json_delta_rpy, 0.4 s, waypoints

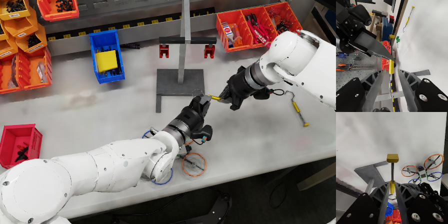R 492 -172 171, 21 39 -90, -88 48 0, 11. L 490 -134 167, 61 -75 -27, -25 14 -96, 27. Camera 85 87 916, 46 -10 -88, -22 -98 0

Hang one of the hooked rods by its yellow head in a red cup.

{"right": {"position": {"x": -0.1, "y": 0.4, "z": 0.1}, "grip": 0.00}, "left": {"position": {"x": 7.6, "y": -9.9, "z": -2.7}, "rotation": {"roll": 0.1, "pitch": 0.8, "yaw": 1.3}, "grip": 0.30}}
